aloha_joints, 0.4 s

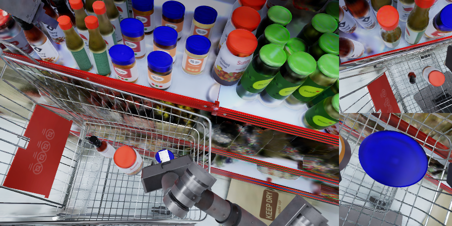R joints 129 -92 -136 -93 3 102 36, 432 -93 -195, 51 -3 -86, 14 -98 12, 80. L joints -37 78 24 -69 -121 65 -15, 648 157 235, 39 -26 -89, -59 -81 -2, 80. Camera 255 -39 562, 42 -11 -90, -13 -99 6
[-0.650, 1.358, 0.419, -1.204, -2.110, 1.128, -0.259, 1.00, 2.255, -1.608, -2.382, -1.629, 0.059, 1.777, 0.633, 1.00]

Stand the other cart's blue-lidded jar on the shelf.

[-0.650, 1.358, 0.419, -1.204, -2.110, 1.128, -0.259, 0.99, 2.253, -1.603, -2.393, -1.556, 0.065, 1.699, 0.635, 1.00]
